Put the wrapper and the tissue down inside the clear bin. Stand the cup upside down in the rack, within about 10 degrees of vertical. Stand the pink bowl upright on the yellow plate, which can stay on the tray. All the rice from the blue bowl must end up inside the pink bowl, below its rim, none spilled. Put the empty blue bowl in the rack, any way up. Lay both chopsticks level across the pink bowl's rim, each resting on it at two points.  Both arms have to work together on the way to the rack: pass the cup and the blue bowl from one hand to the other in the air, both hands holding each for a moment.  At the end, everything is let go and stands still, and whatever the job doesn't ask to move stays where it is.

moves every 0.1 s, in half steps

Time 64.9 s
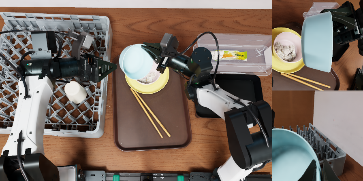C571 R505667344412497547547493588007 L479665325582545534557437447090

R499500494 L539518504
R499500494 L553532509496498502500
R500498496 L556540516492494505500
R500498498 L548536521490492505500
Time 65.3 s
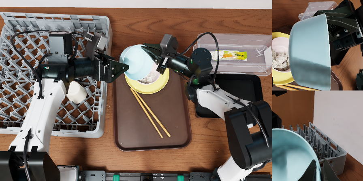C571 R505668344412498547547493588007 L489669327584544533555439442090

R500498500 L539536524488490503500
R500498500 L521534524488488503500
L508532521488488503500
L500524516490490505500
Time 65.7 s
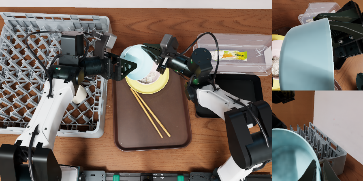C571 R505668344412498547547493588007 L493671329583544534556438445090

L497518512494494505500
L495516511496494504460
L495514509496496504460
L495514509496496502460
